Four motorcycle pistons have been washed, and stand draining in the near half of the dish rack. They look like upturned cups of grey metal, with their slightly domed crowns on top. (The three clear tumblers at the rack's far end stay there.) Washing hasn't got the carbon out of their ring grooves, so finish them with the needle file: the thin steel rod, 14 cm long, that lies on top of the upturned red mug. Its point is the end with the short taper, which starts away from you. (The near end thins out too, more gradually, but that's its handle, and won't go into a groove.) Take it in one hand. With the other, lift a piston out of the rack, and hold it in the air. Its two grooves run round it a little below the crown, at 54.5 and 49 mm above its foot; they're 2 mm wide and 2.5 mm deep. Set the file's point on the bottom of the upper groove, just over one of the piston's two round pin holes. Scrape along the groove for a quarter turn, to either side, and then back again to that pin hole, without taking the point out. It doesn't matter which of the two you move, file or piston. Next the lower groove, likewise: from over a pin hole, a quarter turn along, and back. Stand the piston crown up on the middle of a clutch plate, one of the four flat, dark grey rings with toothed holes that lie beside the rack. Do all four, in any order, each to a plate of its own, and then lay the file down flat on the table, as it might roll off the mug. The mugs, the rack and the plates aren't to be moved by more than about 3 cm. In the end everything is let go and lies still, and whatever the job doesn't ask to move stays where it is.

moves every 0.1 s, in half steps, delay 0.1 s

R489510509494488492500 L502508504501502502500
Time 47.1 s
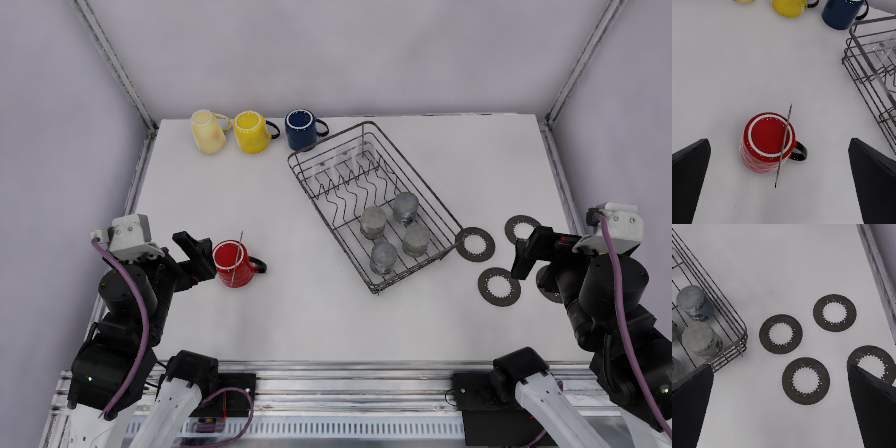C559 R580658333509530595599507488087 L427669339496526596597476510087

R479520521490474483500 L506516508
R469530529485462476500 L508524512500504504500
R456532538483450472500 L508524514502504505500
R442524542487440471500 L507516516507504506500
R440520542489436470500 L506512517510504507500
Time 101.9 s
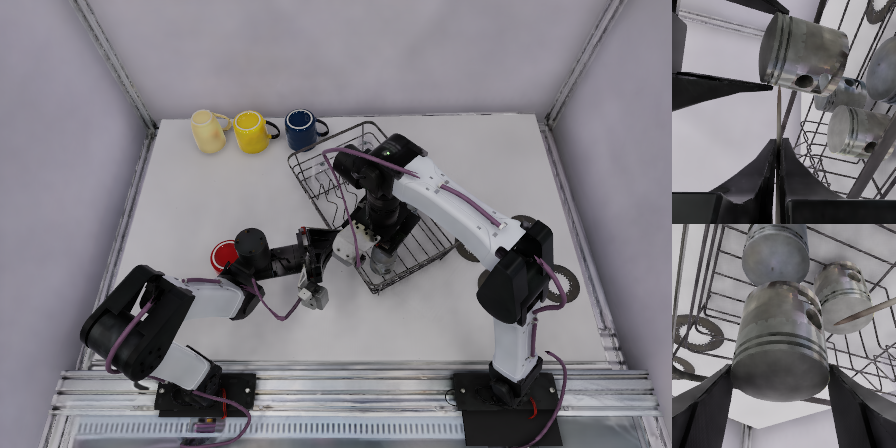C559 R520696362500600501420499559059 L499694358598503522504596472002

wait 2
R494500492 L498498501497500497500
R487500486499498498490 L496500502491500495500
R487500486 L496500502491500495499
R487500486 L501498497494502496500
R492500488499502498490 L504494494
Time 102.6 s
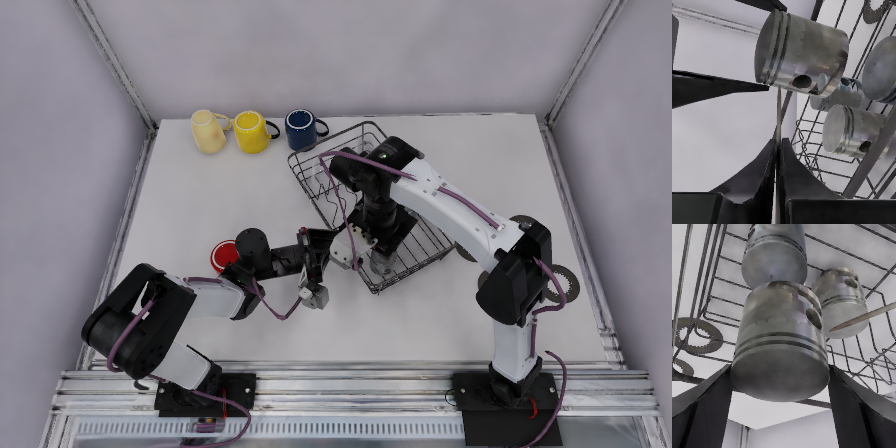C559 R519696360500600501419499559059 L499695358597503522504595470002

R493500490 L506492493
R493500490 L507492490498504496500
R496500491499504498490 L506492493
R497500493 L504492494
R498500495 L502492495496502495499
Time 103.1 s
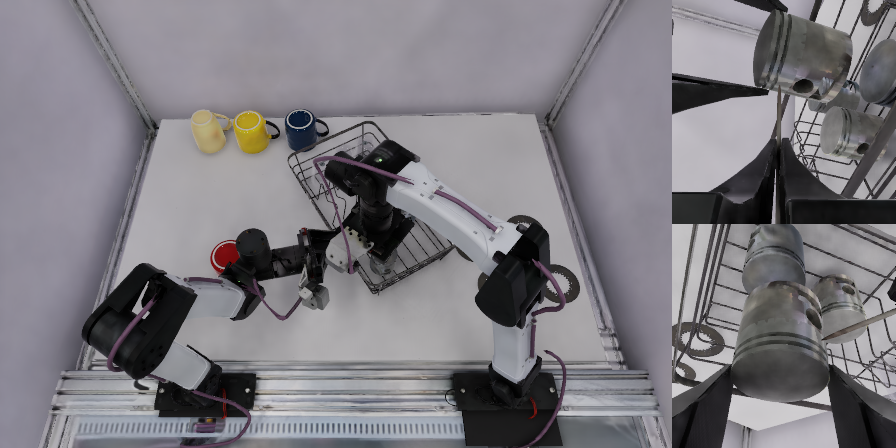C559 R517696359500600501420499560059 L499695358598503522504595469002

R498500496 L502494495494502496500
R498500496 L502494495489502494499
L502496495486502493500
R498500496 L502496495481502493500
L502498495481502493500
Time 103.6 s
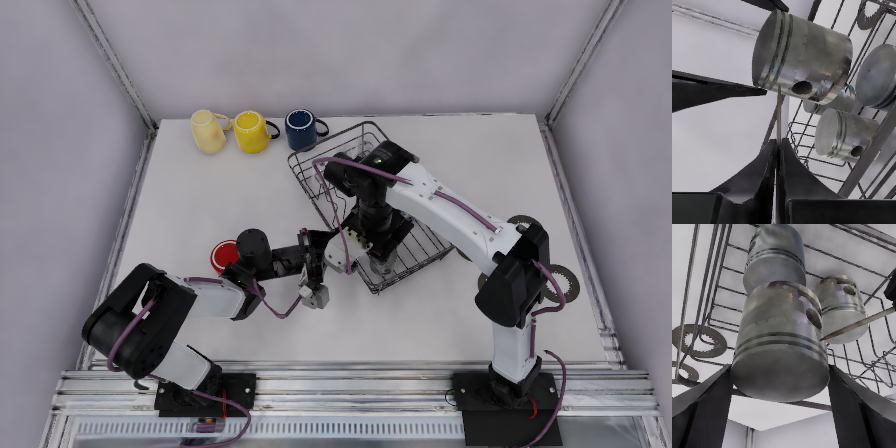C559 R517696358500600501420499561059 L499696358598503522505593464002

L502498495482502495499
L502498495482502495499
R496500502 L502496495487502495500
L502496495491502495499
L503492497506502499500
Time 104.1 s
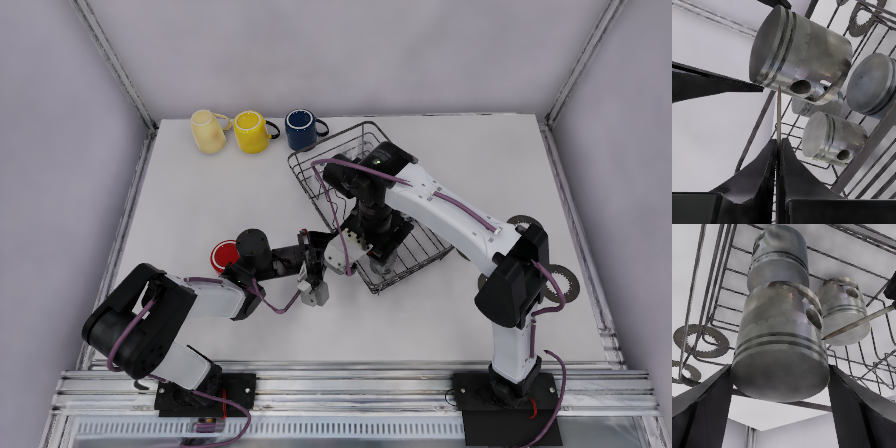C559 R517696357501600500420500560059 L499696358598503522507589456002

L503488497521502502499
R497500503 L503488497521502502499
R497500503 L501488497516502502500
R497502503 L501490497511502500500
R497502503 L501492497508502499500
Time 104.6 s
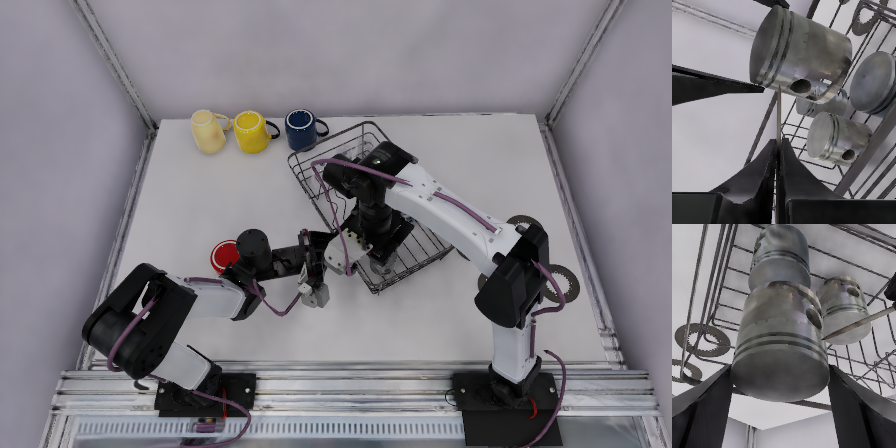C559 R517695357501600501420500561059 L499696358598503521506591460002

R497502503 L501492497506502499500
R497502503 L501492497506502499499
R497502503 L501492497
R496502502 L501492497
L501494497
